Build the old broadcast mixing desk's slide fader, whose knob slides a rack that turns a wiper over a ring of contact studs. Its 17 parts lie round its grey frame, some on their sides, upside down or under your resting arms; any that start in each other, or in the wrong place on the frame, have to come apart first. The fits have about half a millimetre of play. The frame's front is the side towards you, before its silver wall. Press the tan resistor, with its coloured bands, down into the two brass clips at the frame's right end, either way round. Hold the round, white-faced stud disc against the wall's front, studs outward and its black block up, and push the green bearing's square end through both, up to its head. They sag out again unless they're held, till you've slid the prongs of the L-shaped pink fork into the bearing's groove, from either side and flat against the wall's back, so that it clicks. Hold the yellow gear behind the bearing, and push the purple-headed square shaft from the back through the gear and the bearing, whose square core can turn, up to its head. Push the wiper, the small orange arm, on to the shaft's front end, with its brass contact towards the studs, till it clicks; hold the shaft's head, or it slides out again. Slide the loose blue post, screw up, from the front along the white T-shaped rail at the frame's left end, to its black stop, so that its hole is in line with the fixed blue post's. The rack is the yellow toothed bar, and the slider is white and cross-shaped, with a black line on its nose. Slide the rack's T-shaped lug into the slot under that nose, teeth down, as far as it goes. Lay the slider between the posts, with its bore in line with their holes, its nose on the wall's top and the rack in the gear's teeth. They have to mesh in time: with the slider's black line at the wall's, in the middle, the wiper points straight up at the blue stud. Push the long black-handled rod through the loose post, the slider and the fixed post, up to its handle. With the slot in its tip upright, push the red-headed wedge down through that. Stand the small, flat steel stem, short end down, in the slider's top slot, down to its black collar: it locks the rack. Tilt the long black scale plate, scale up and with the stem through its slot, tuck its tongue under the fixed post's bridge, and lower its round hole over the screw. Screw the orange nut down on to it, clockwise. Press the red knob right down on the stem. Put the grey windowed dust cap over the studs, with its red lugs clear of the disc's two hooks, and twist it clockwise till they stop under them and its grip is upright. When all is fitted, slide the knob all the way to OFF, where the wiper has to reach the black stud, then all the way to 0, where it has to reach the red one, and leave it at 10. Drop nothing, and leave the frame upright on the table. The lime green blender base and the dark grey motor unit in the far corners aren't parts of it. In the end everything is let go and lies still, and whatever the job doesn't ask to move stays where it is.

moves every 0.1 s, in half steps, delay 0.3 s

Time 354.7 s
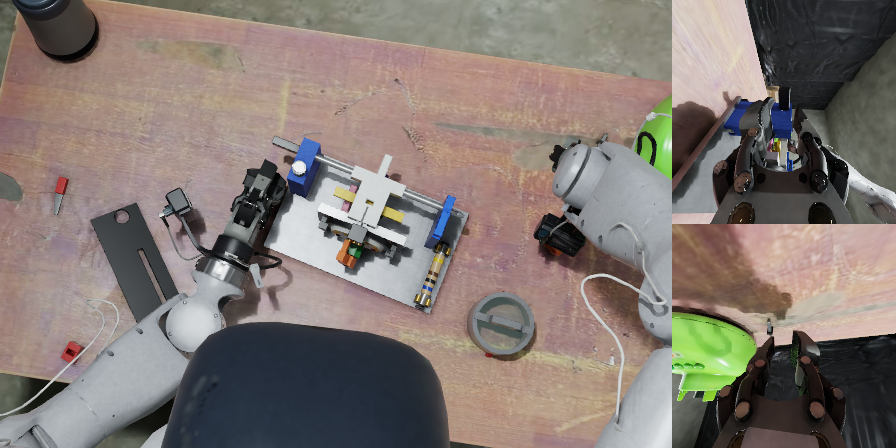C581 R594813329512595529410498544022e586687261 L476798323536505593504400504025e404750217

R516506499502500500500
R518506498
R520508498502502498500
R518508498
R514506499502500500500
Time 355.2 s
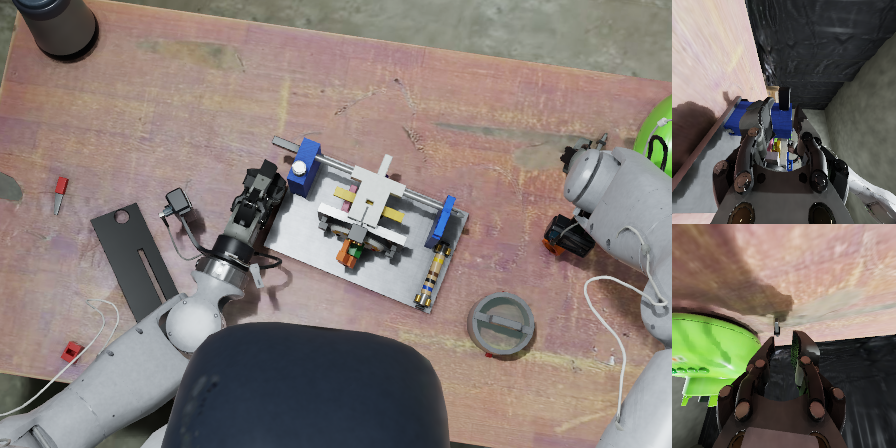C581 R597815329512595530410498544022e587689261 L476798323536505593504400504025e404750217

R510504498
R505502497
R504502499
hold
hold
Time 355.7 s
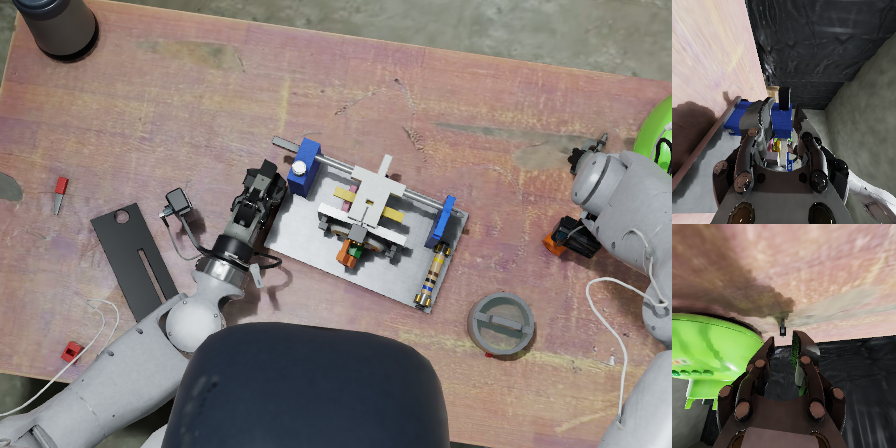C581 R600815329513594531410498544022e588691260 L476798323536505593504400504025e404750217

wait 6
R503514505
R506524509500502500500
R499520506
R496518509
R496518511
R498518509
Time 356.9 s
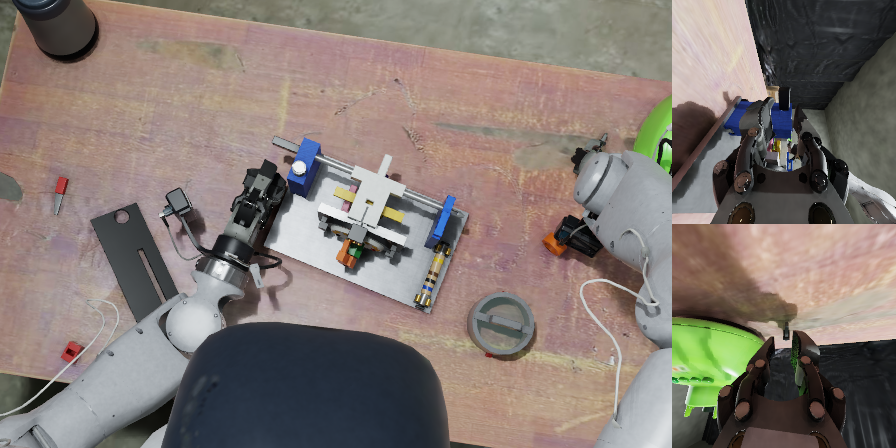C581 R602819330514594531411498545022e587694260 L476798323536505593504400504025e404750217

R497514507
R495510507
R495510507
R495512507
R497512507
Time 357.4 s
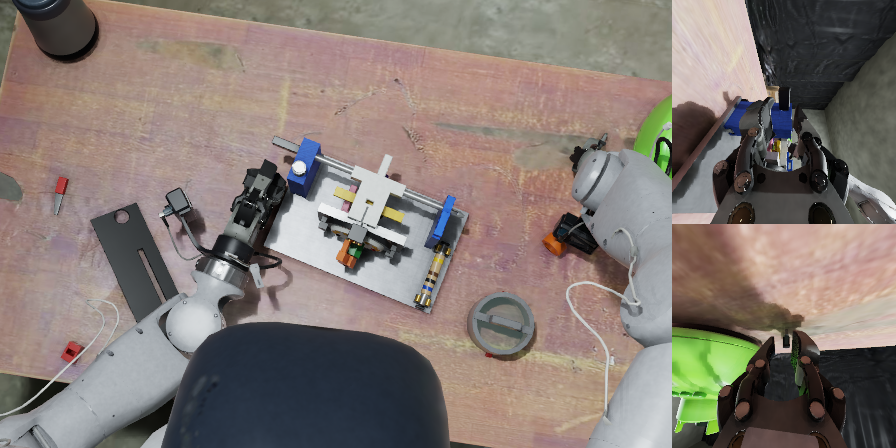C581 R603823332514594531411498545022e585699261 L476798323536505593504400504025e404750217

R495508505
R495502503
R493500504500502500478
R495500503500502500478
R493500504500500502490
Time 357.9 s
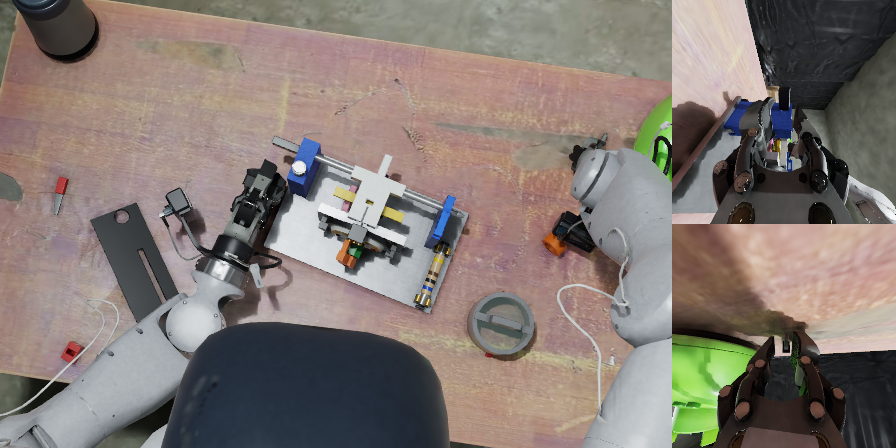C581 R603825332514594531411498545022e584702261 L476798323536505593504400504025e404750217

R494500501
R496500501
hold
hold
hold
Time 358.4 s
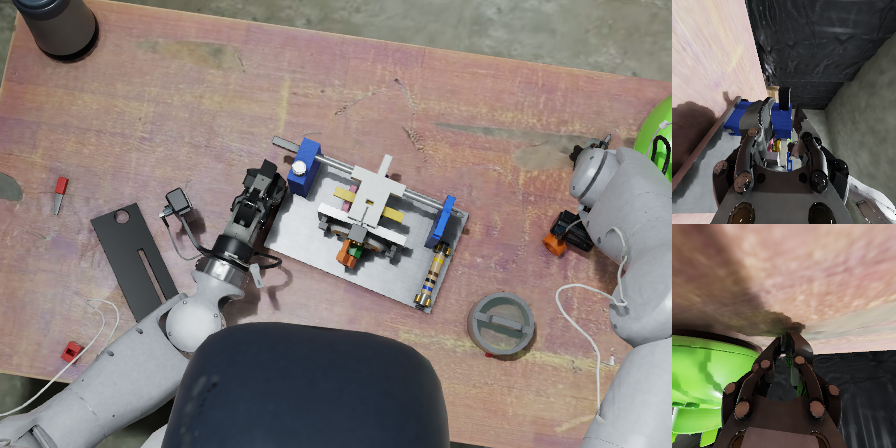C581 R603825333514594531411498546005e584701261 L476798323536505593504400504025e404750217

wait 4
R498478500 L502476498500500500540
R496458501 L504454497500502502540
R488454502499506506496 L505436497502504502540
R477464498495510515496 L504430497502502500540
R470472494493510518496 L504430497502502500532
R471474498495512517496 L505430497502504500517
R469478496495512517496 L504428497502502502505e484490483
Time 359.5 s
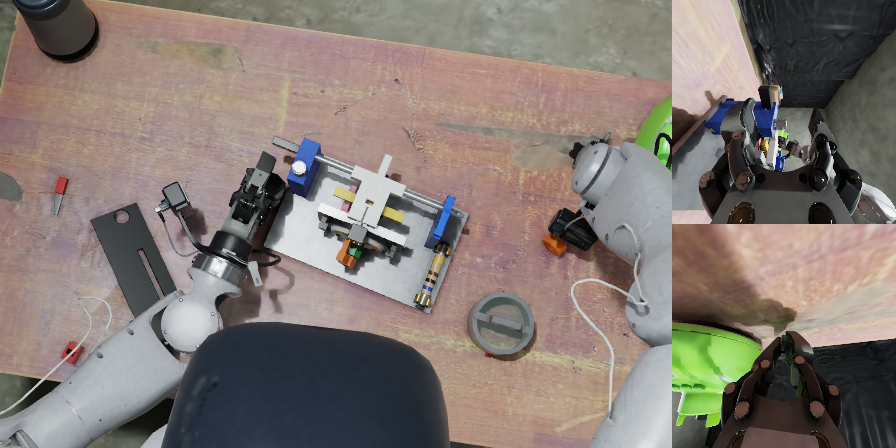C581 R599818331509596527413494549005e586695261 L477786323537505593505400503083e399748215

R469478496495512517496 L505426497502502502500e488492480
R479484496496508513496 L504448497
R477484498496508513496 L509450494504506501500
R470482494493510518496 L516442489505510505500
R464478495494512520496 L520430488507512505500
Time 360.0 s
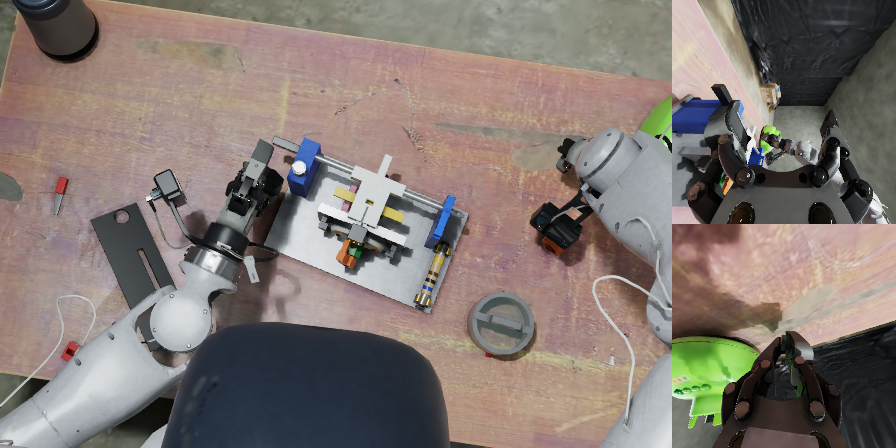C581 R592814329497597523420484557005e589690260 L478770323539504592506400502100e394745213

R460474492492516524496 L533442479514520507500
R449470490489518529496 L544456473519528513500
R449468490489518529496 L547472470519530515500
R447468492491518528496e523498483 L547478470521530512500e491494516
R447470490491518528496e525502481 L549484468521530512500e495496515
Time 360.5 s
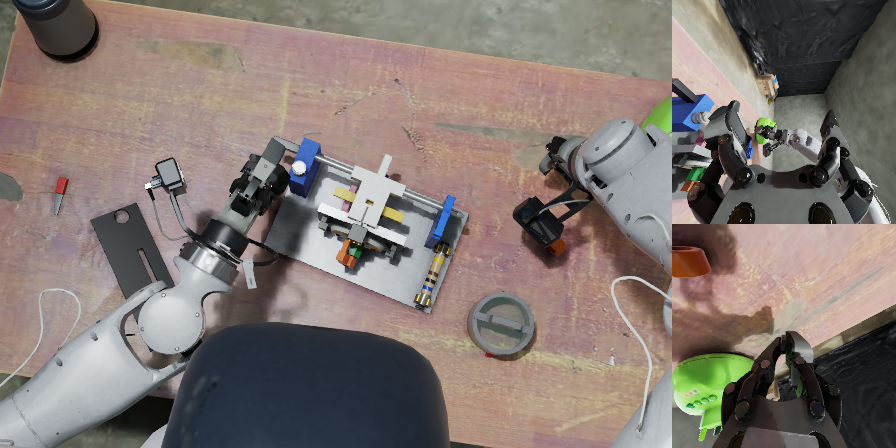C581 R581809326479596516433474569005e592688257 L485755318553499585513401491100e389742215

R445470488490520531496 L545486471519530515500
R446474484488518531496 L543488469519530515500
R448472486490518531496 L540490468521530514500
R448474486489518529496 L535500460521530514500
R448474484489518529496 L529504460520528517500
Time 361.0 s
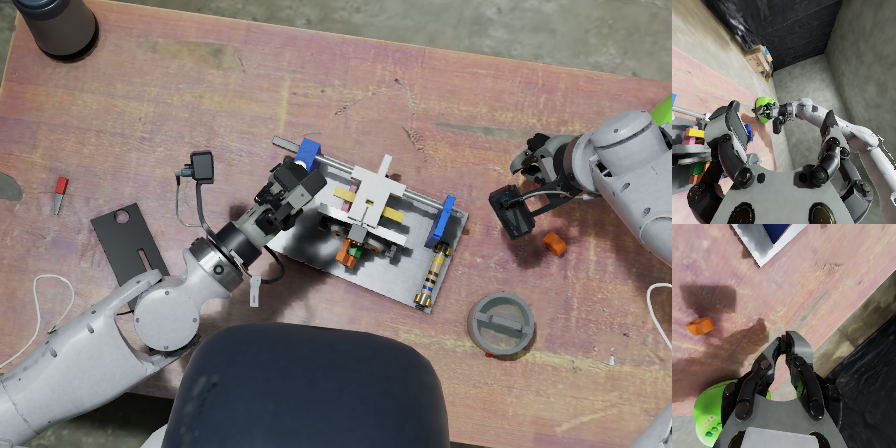C581 R566802323455589513454465582005e597687254 L498750310575492566519407468100e386739221

R446472484490518531496 L522514457518528517500
R448472484488518531496 L519514453519530515500
R448474484487518529496 L517522452520530517500
R446474484489518529496 L517522452520530517500e496494511
R446476484489518529496e520522478 L515520452520528517500e500496510
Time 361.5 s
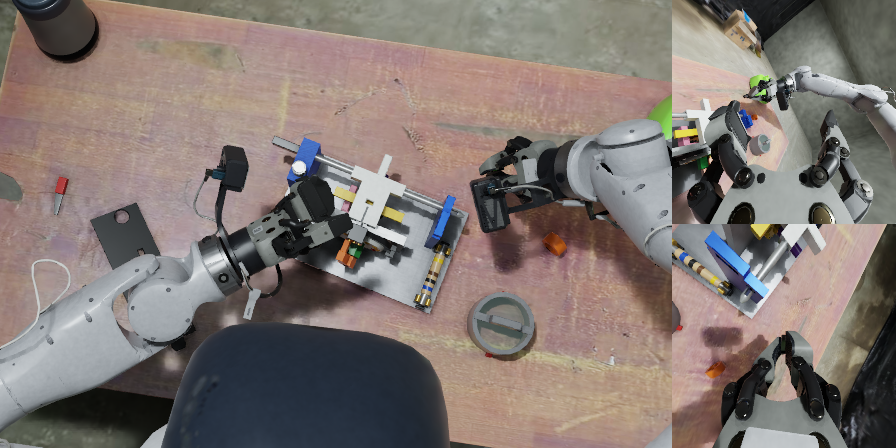C581 R552795319435574514479465591005e601688250 L506751298591494542519418447100e383736227

R448476484488518531496e520526478 L516518456520528517500
R448476484488518531496 L511520455520530517500
R447478482487518529496 L508524456520528517500
R469488488493510518496 L503516475510516510500
R473492489495508515496 L498516480510514508500
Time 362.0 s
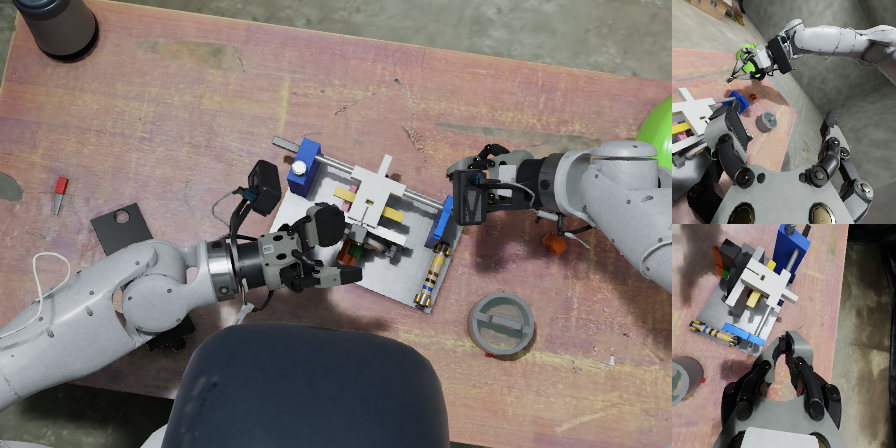C581 R537788315419556520504472596005e604692246 L511756285599503515513432428100e382734231

R468488492493512518496 L495522474512518510500
R467488488493510518496 L495522476510516510500
R482494491496506509496 L497512486505510507500
R484496493496504509496 L494512489505508505500
R483496495496506509496 L491514487507510507500
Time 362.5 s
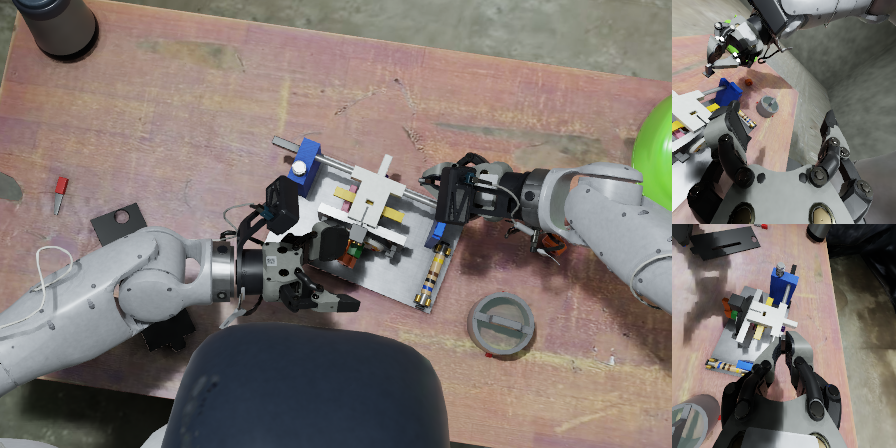C581 R528784313413543526519480596005e606695244 L511761277599511500507441420100e382733235

R485498495496506509496 L494516489505510507500
R487498494497504507496 L494512491505508505500
R487496494497504507496 L494512491505506505500
R487496494497504507496 L494512491505506505500
R489498496497504507496 L496512491505508503500
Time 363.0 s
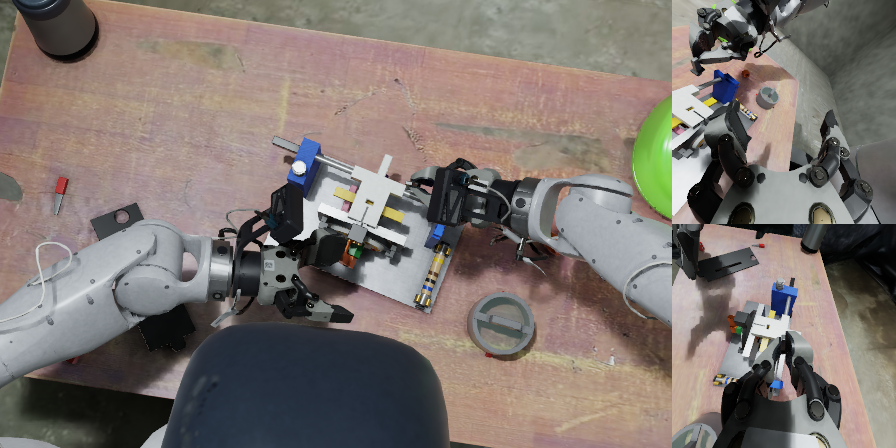C581 R524783312412537529524484596005e606697243 L509764275599516493503445416100e381732236

R491498496497502507496 L496510493503506504500
R493500497 L499506496
Re503508493
Re503508493
hold
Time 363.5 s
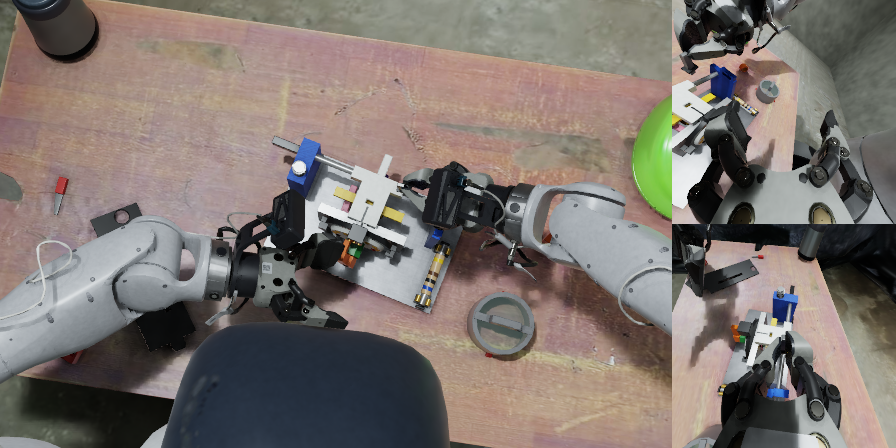C581 R522782311411533530528488595005e606698242 L508766273598519489501448415100e381731237

hold
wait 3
R478498494496508511496 L487518486508512509500
R455494489491516524496 L476536472517524515500
R449508479489514527496 L472544471520528517500
R454522483491512524496 L471544469518528517500
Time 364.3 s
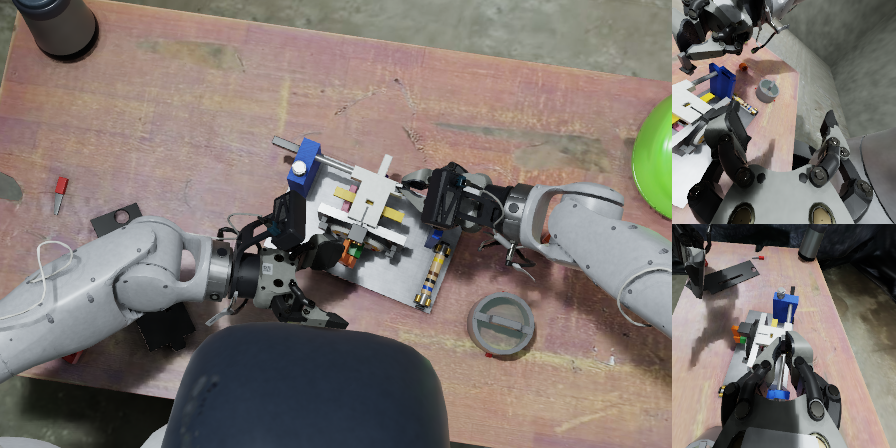C581 R520782311411530533531489594005e606701242 L507768271597522486499450414100e381731238

R471530489494506513496 L470544471518528519500
R486534493 L468542474518528519500
R496518499 L464540481518528517500
R496506499 L458542486520528517500
L450542496520526518500
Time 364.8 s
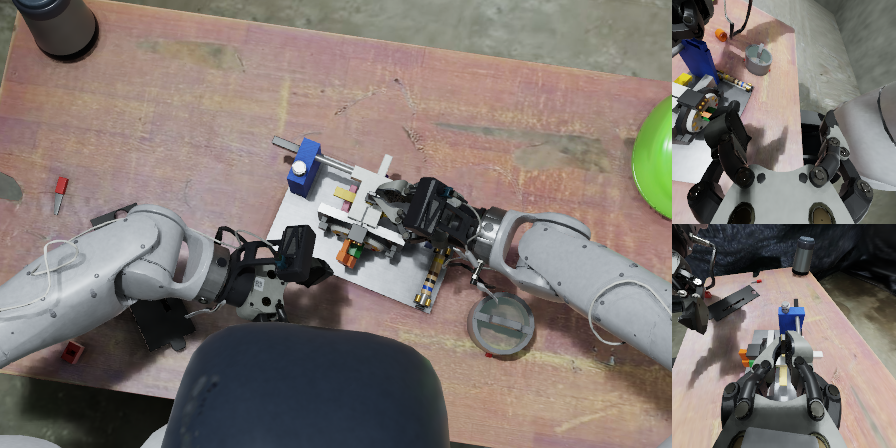C581 R512786308410518539540501592005e604708242 L500779263586539469484463409100e381729241

L445540501518526519500e496474529
L442540507518526519500e494472534
L438542508518528519500
L465524507511516512500
L465524507511514512500
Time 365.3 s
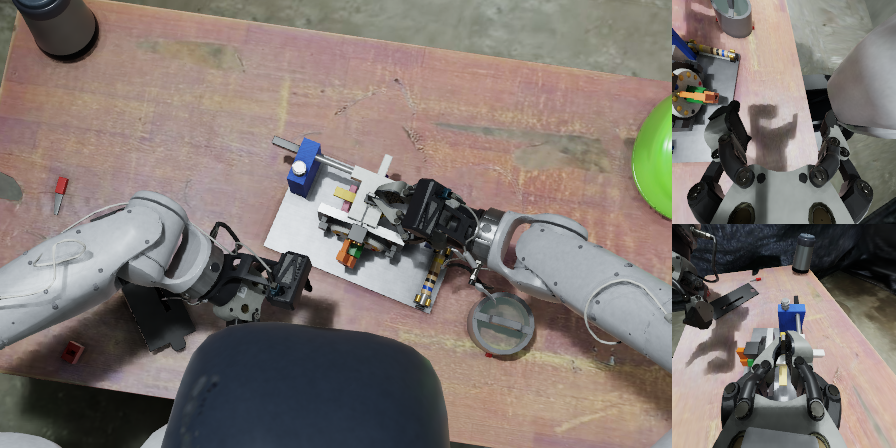C581 R511787308410518539540501592005e603709243 L486791260566561457464476410100e380724247

L450532506515522515500e496456544
L462522505510516510500e498458539
L459524508511518512500
L447536508516524517500
L464522505511514512500
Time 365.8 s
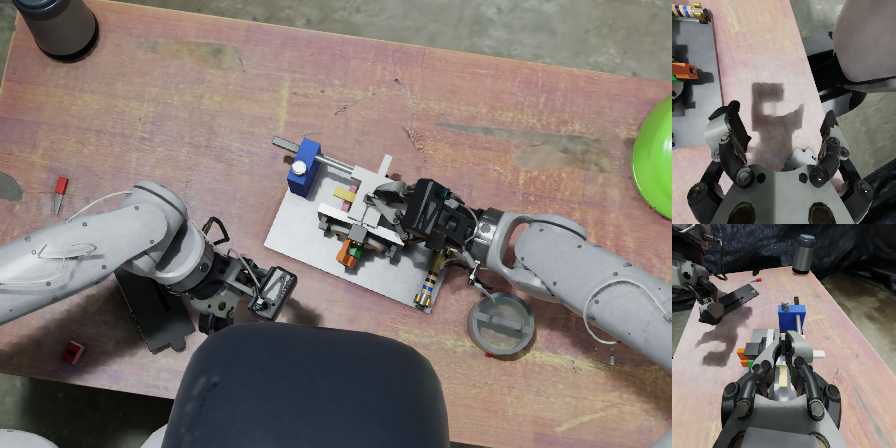C581 R511787308410518539540501592005e603709243 L475799261551573454451481415100e380718254

L461518510509516513500
L447524519513524516500e510458539
L437524531518528519500
L438518537518526519500
L462508524511516512500
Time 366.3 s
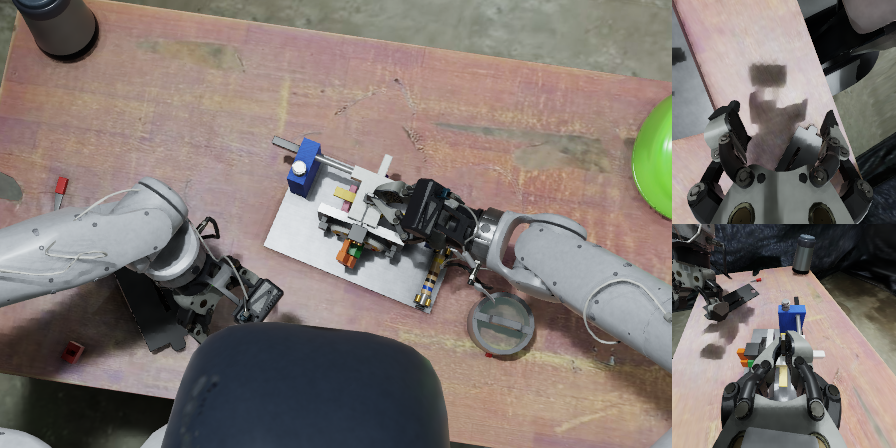C581 R511787308410518539540501592005e603709243 L464806262534583456440483422100e381712260

L462506526509516513500e516464531
L450510536511522516500e523458536
L458506535511518514500
L458506533511518514500
L448508537513522516500
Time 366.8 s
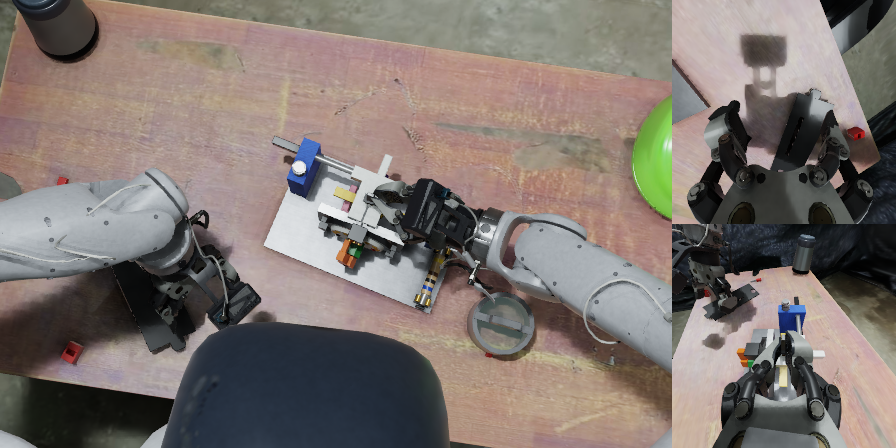C581 R511787308410518539540501592005e603709243 L449811271511592463426483434100e384702268

L459506530511516512500
L459506529511516512500
L453506532511520514500e523470522
L459506529509516515500e525468524
L465504527509514513500
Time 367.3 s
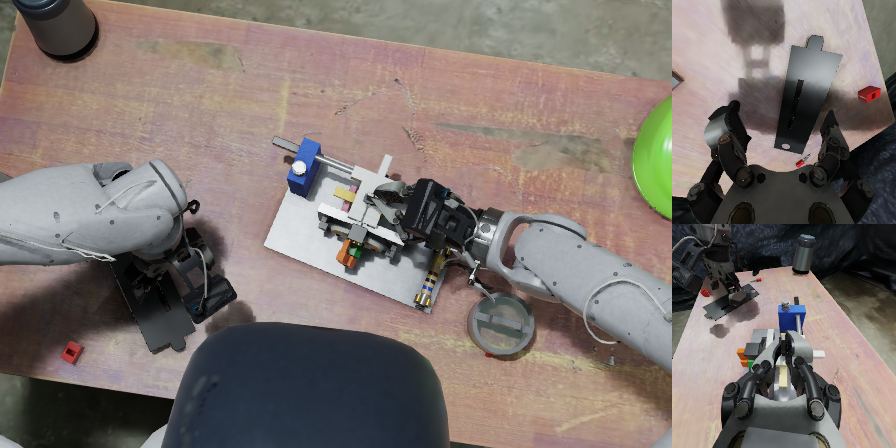C581 R511787308410518539540501592005e603709243 L438813279495596473419480445100e388696273

L470504522508512509500
L477504517505510507500
L482502514503508505500e526474519
L486502511503506505500e533470522
L484498511503506505500
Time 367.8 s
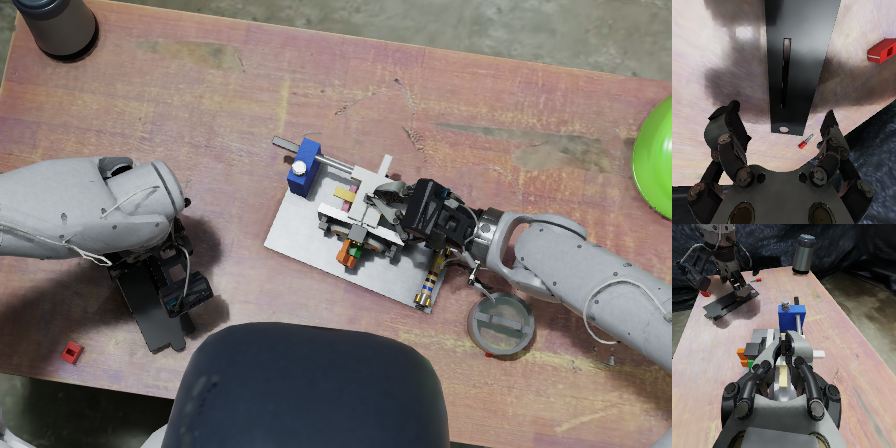C581 R511787308410518539540501592005e603709243 L428814286483597482415476454100e392691277

L489500506503504504500
L491502506503504504500e523482514
L491502506e532476518
L485500509503506505500
L489500508
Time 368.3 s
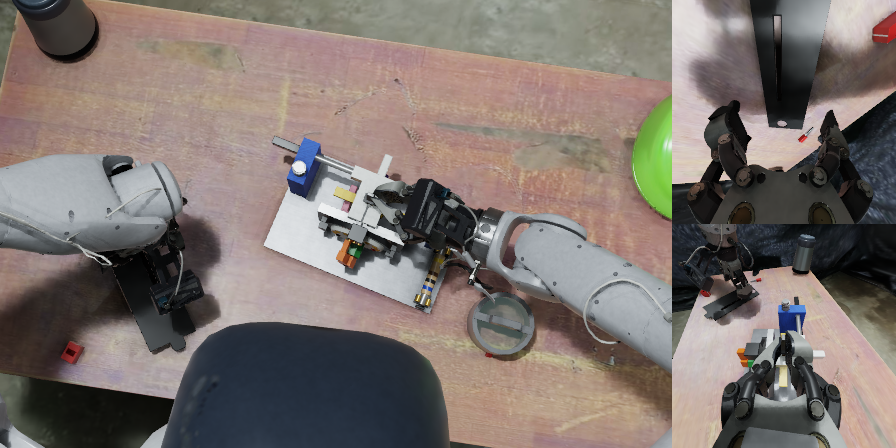C581 R511787308410518539540501592005e603709243 L426815288479597485413475457100e396687280

hold
Le516490507
Le516490507
hold
hold
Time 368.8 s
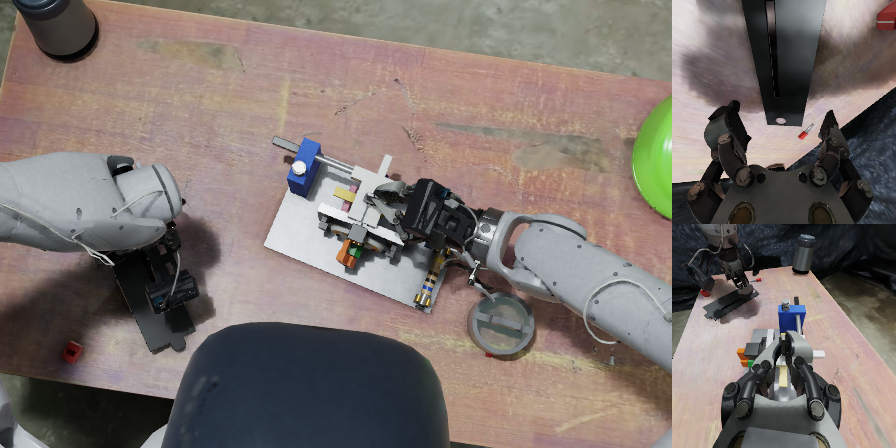C581 R511787308410518539540501592005e603709243 L424815289477597487413474459100e400685282

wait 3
R500502500500502502496
R500504500501504504496
hold
hold
R498500502
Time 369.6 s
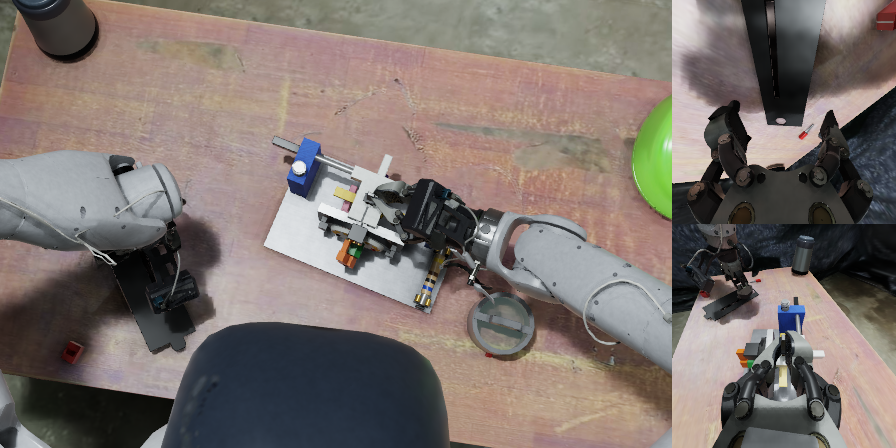C581 R511788308410517540541501591005e603710243 L424815289477596487413473459100e401684282

R498502502
R500506500
R500506500
R500508500
R500508500
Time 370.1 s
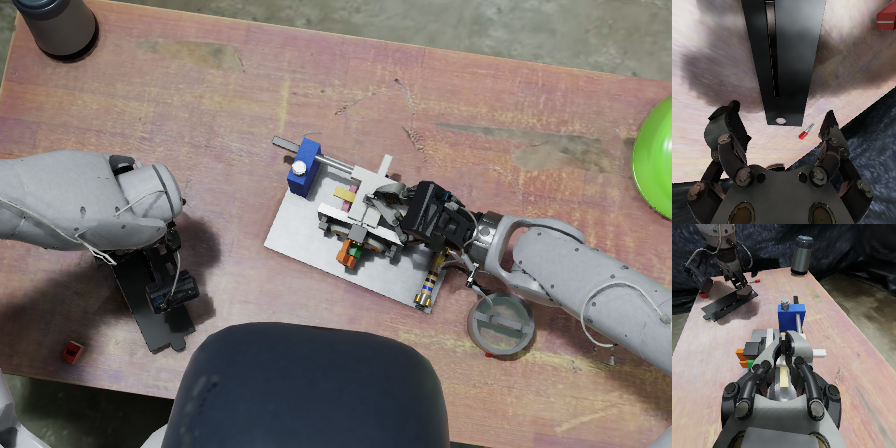C581 R511789308410517541541501591005e602711243 L424815289477596487413473459100e401684282

R500508500
R500508500
R500504500
hold
hold
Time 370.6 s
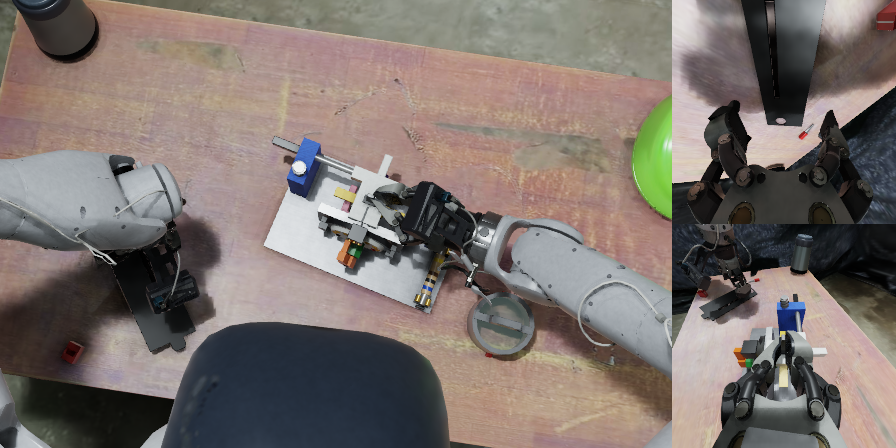C581 R511790308410516541541501591005e601712243 L424815289477596487413473459100e401684282

hold
R500506498
R500510500
R500514500
R500512500502500498496
R500508498
R500504500
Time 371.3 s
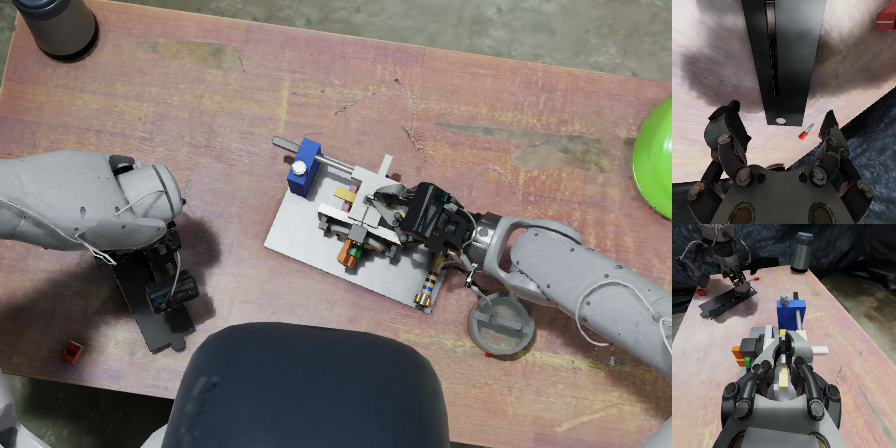C581 R511792308410516541541501591005e601713243 L424815289477596487413473459100e401684282

R500504498
R500504498
R502504500
R502504500
R502504500
R502504500
R502504500
R502504500
R502504500
R502504500
R502504500
R500502500
R500500500
R500500500500500500514
R500500500500500500508
R500500500500500500505
hold
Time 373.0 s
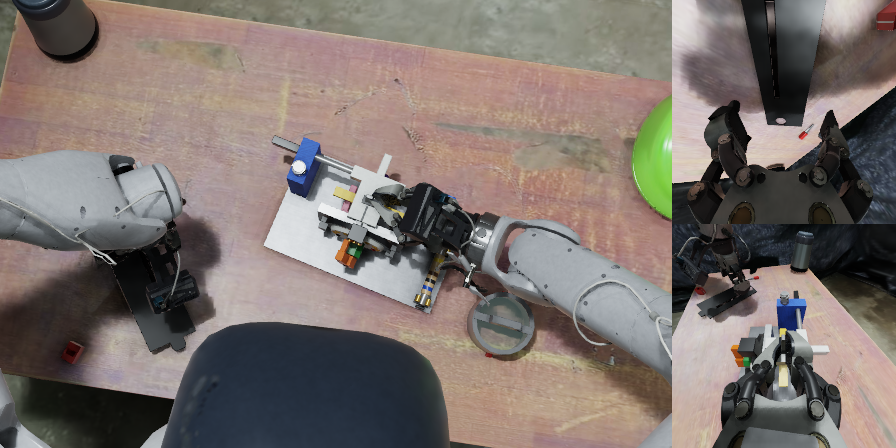C581 R511793308410517541541500591007e600713244 L424815289477596487413473459100e401684282

R498496498
R498496498
R511494494
R524490489
R521490494
R518490497
R515488493
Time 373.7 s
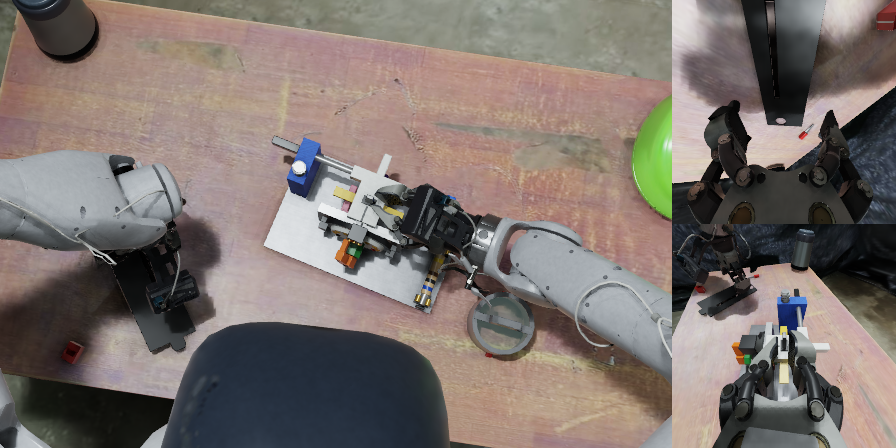C581 R512793307410517540541500591013e601713243 L424815289477596487413473459100e401684282

R517490495
R515490495
R511492496
R511492496
R511490496
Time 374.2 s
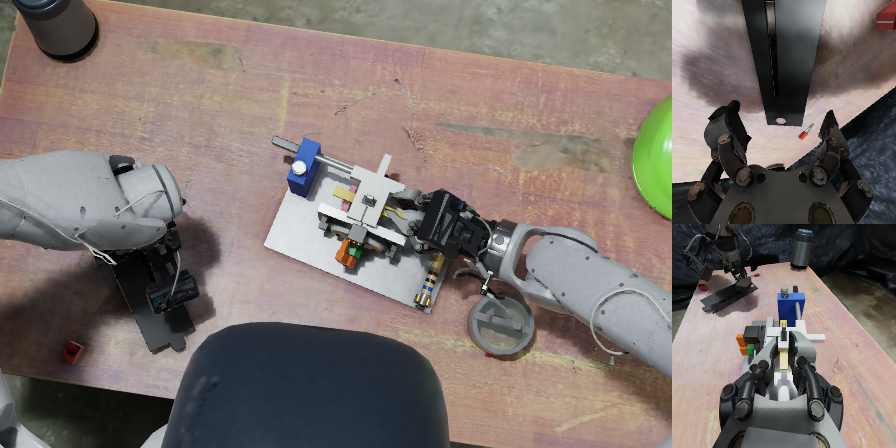C581 R517792306410518541541500591013e604711240 L424815289477596487413473459100e401684282

R513490495
R508492498
R502494502
R500494502
R500494502
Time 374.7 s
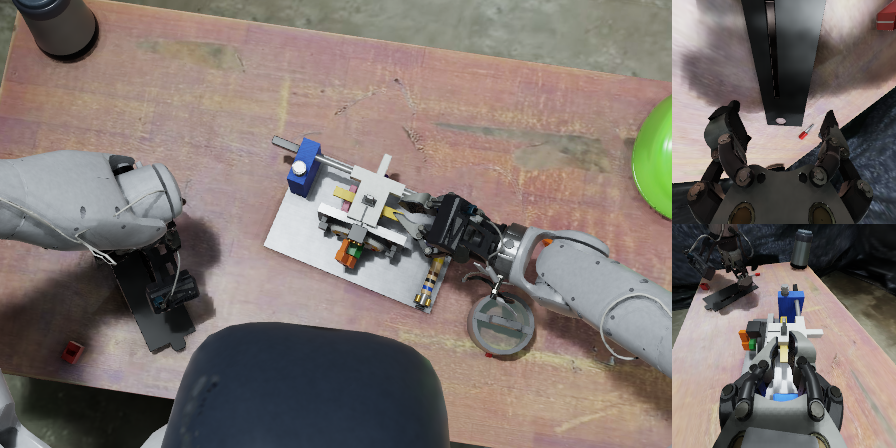C581 R520791304410518541541500591013e606710239 L424815289477596487413473459100e401684282

R500494502
R500494502
hold
hold
hold
hold
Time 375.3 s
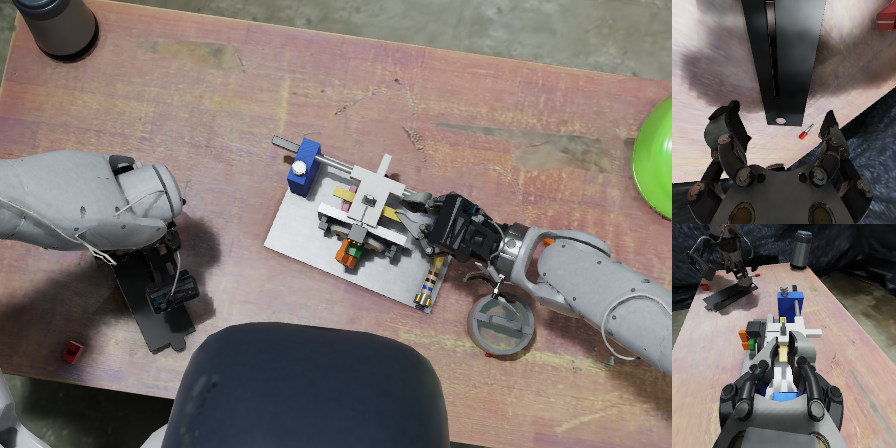C581 R520790305410517541541500591013e606710239 L424815289477596487413473459100e402684282

L499516494
L498530488
L493538485
L492536489e526518509
L493532493e529512511
L491524494
L493514495
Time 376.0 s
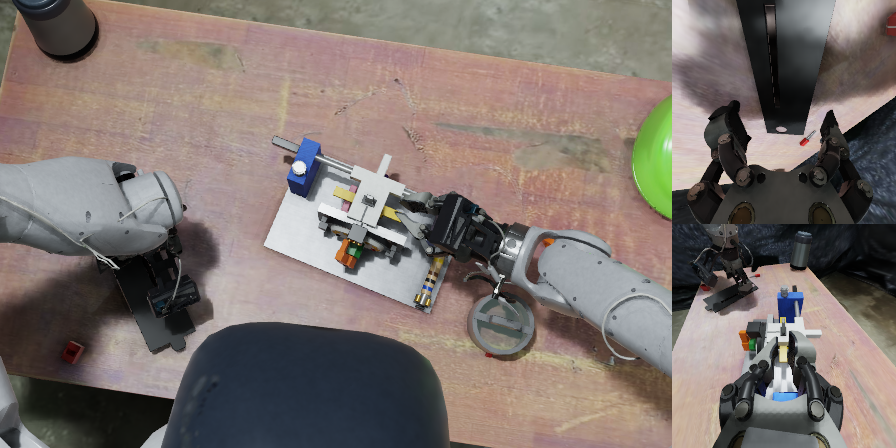C581 R520790305410517541541500591013e606709239 L423822288478597487413474458100e403687283

L497506495
L500502498500500500460
L500502498500500500460
L500502498500500500460
L500502500500500500460
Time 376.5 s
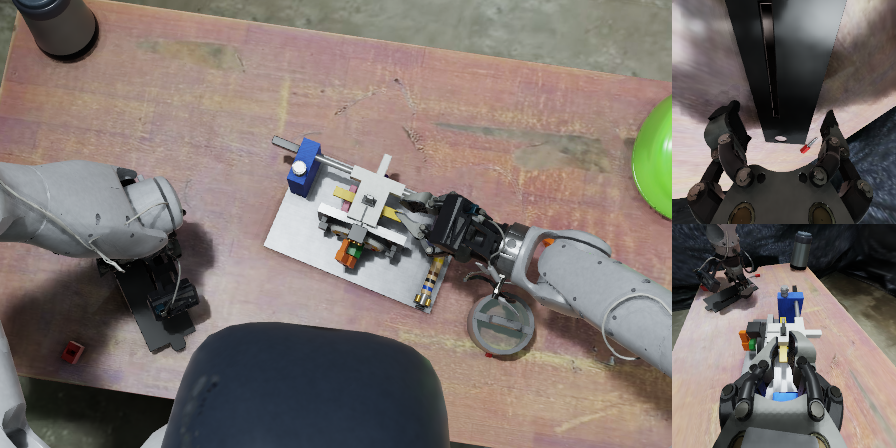C581 R520790305410517541541500591013e606709239 L422824287477596487413474459088e406689284

L500502500500500500460
L500502500500500500460
L500490500
L500478500
L500474500
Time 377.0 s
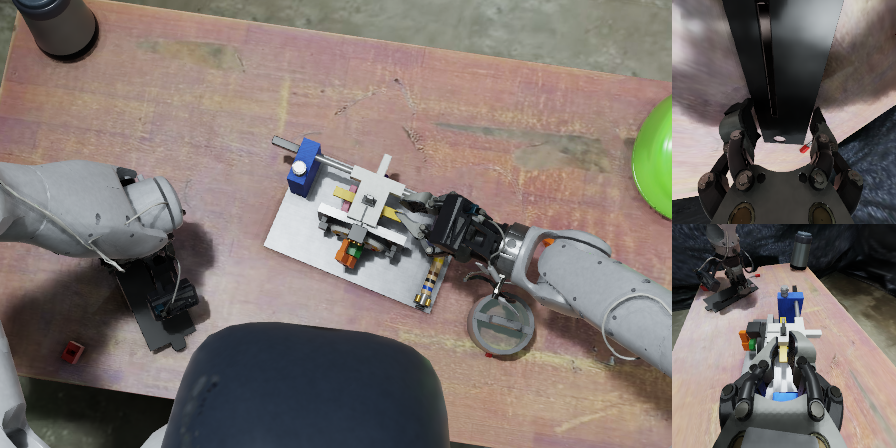C581 R520790305410517541541500591013e606709239 L422824287476596487413473459071e406688284

L498478500e507474505
L498488498e511482504
L498496500
L500500500
hold
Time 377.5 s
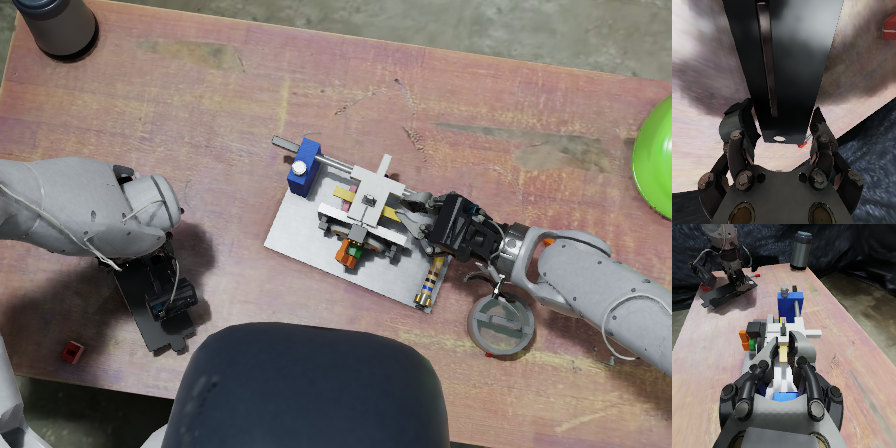C581 R520790305410517541541500591013e606709239 L422820287477596487413473459071e406685284

hold
L498500500500500500529
L498500500500500500529
L500500500500500500525
L500500500500500500507
hold
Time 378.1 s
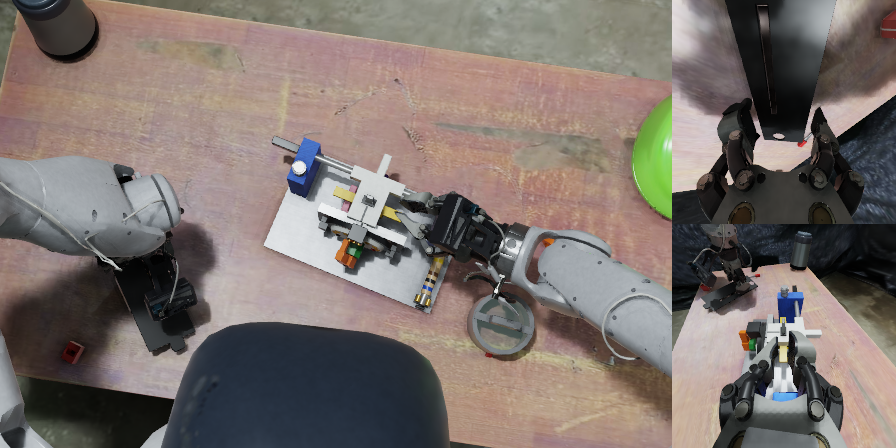C581 R520790305410517541541500591013e606709239 L422820287476596487413473459092e406684284

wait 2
L505488503
L511476506
L511476506
L511480506
L505488503e513484504
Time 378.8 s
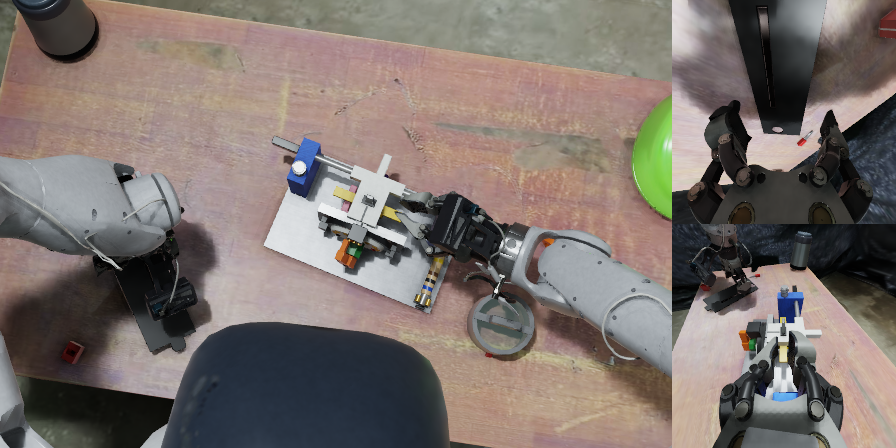C581 R520790305410517541541500591013e606709239 L423818287476596486413473459099e407683285

L502494502e513488504
hold
hold
hold
hold
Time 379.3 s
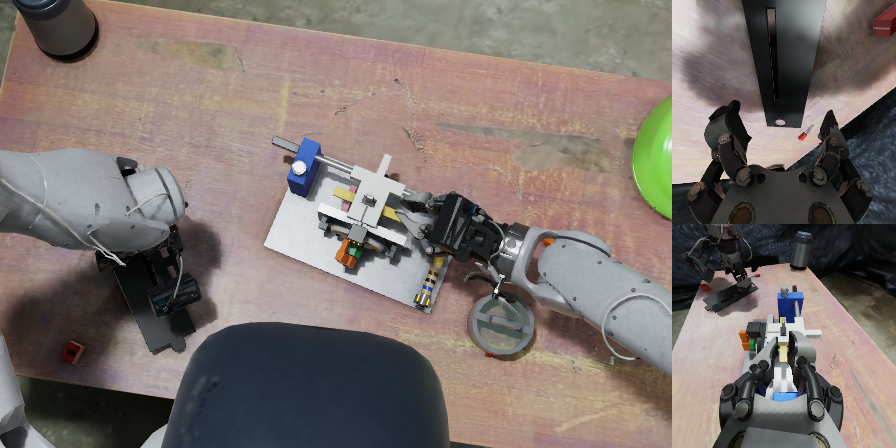C581 R520790305410517541541500591013e606709239 L424815288477596487413473459099e408680285

L498518498
L495534497
L490538492
L490534492
L493520495
L495516495
L495518497e513512504
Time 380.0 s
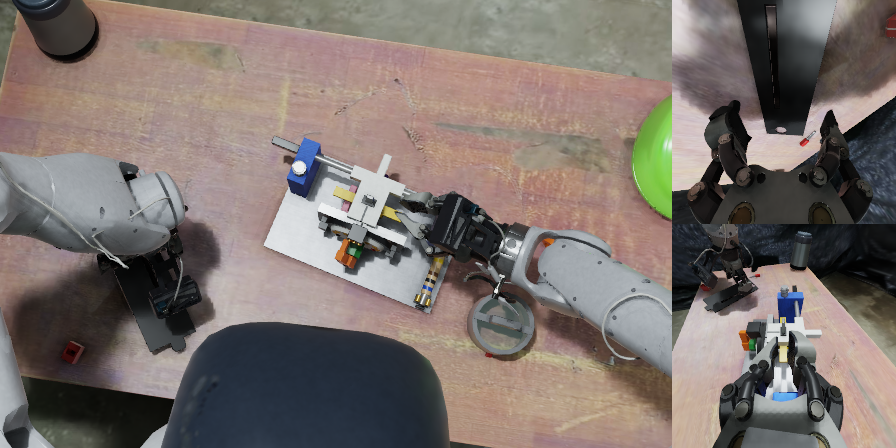C581 R520790305410517541541500591013e606709239 L423821288477596487413473458099e410684285

L495518495e513512504
L495510497
L497504496
L500502498500502500460
L500502498500502500460
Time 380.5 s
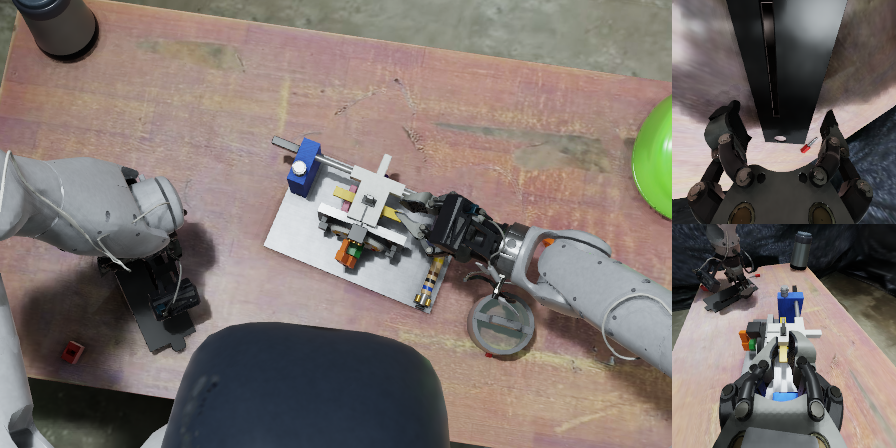C581 R520790305410517541541500591013e606709239 L422825287476596487413473459099e411687286

L500502498500500500460
L502502500500500500460
L502502500500500500460
L502502500500500500460
L502490500
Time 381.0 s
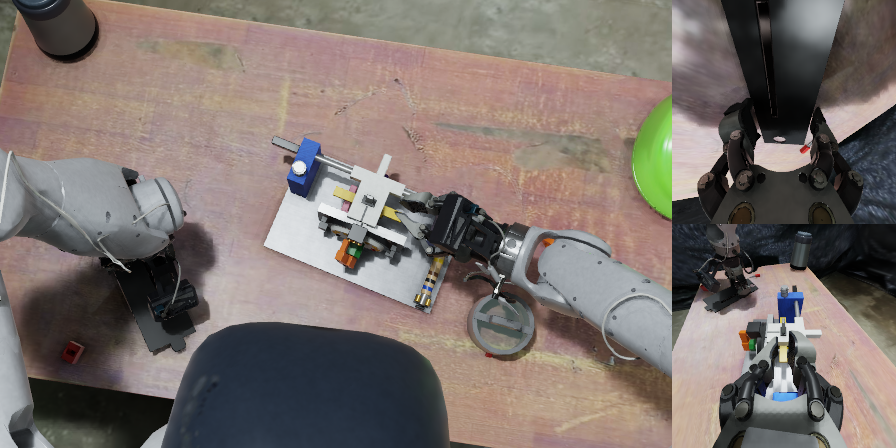C581 R520790305410517541541500591013e606709239 L422825287476596487413473459072e411687286

L502478500
L500482500
L498494502
hold
hold
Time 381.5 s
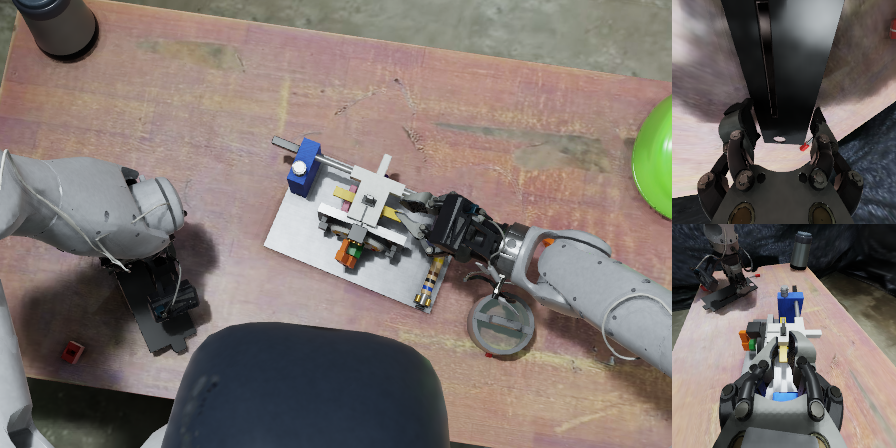C581 R520790305410517541541500591013e606709239 L423822287476596487413473459072e411685286

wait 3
R497482496495500503511 L500478498500500498490
R496464493489500504511 L502460500
R494464489479498506507 L523454504505502485490
R493472483469498510500 L541456502508504470490
R492480481465498511500 L549456499508506466490
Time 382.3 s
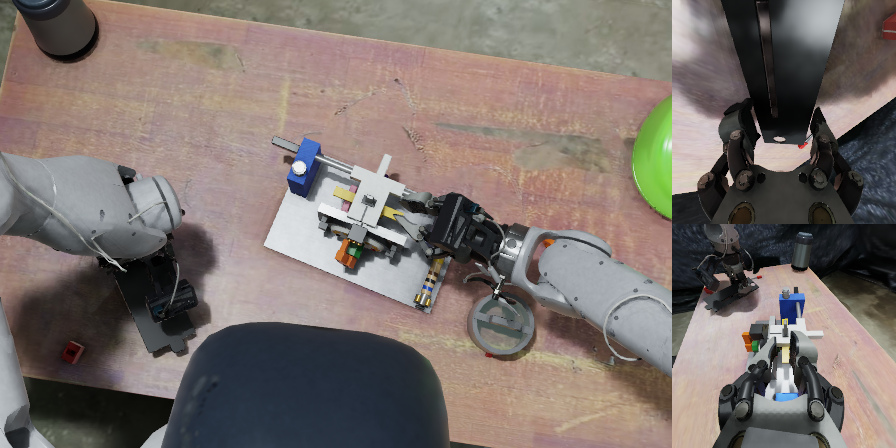C581 R519787303410517540541505591022e607708238 L423818287477596487413473459072e408682285

R492484479465496511500 L551456500510506466490
R490482482465496511500 L553454500509506464490
R490482480465496511500e503498495 L551454498507506464490
R490482480467496511500e503500495 L551454502509506464490
R490482482466498513500 L551456502509506464490e446492462
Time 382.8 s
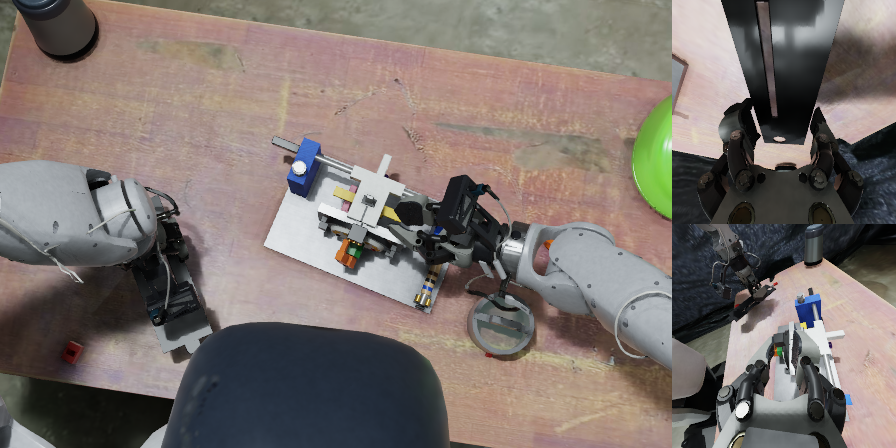C581 R517782297407519531536538585024e609704237 L436807287507600495407504463072e397672279

R489484478465498511500 L551456498509506464490e448498461
R489486478465496511500 L555454501509504462490
R488484478465496511500 L553454500509506462490
R488486480467496511500 L551456500509506464490
R487482476465494511500 L551456498507506464490
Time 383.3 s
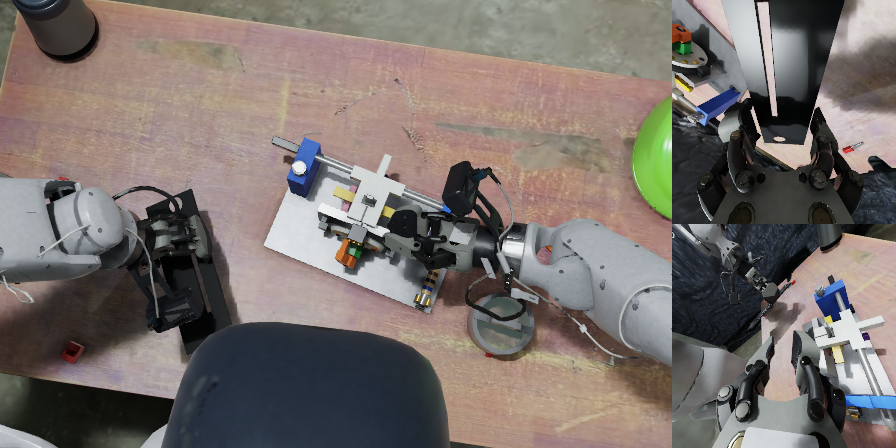C581 R514777291404517524529565570024e609703237 L449797287536593501411535469072e385669271

R489484476465494509500e498500502 L551456498509506464490
R489484478467496511500e502506498 L551456500509506464490
R490482480466498513500 L552458496507506464490
R489486476463496511500 L551458500509506464490
R487486476465494511500e501514494 L550458496507506464490e491530494
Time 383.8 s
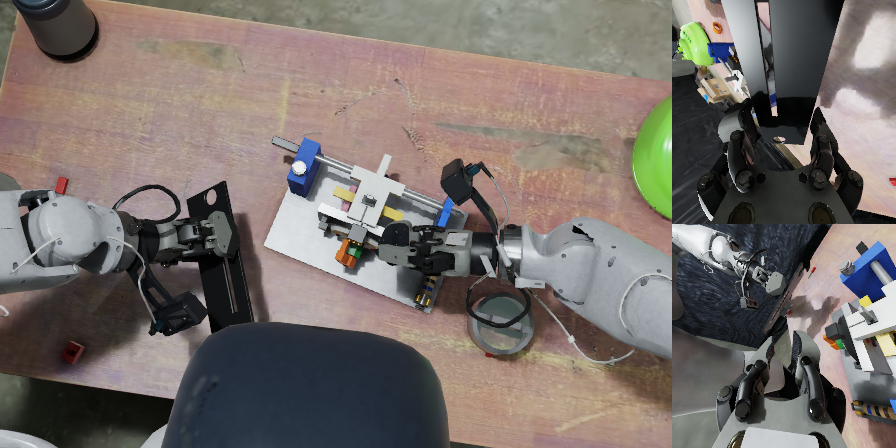C581 R511772285402514515519587546024e608700240 L463785287566575505427565478072e378671265

R487484476465494511500e505524485 L550458496508506466490e496532499
R490482480464498513500 L553456498509506464490
R484484479467498511500 L553458498509506464490
R477488478469496510500 L550462496507508464490
R472494483481496506500e498528490 L550462496508506466490
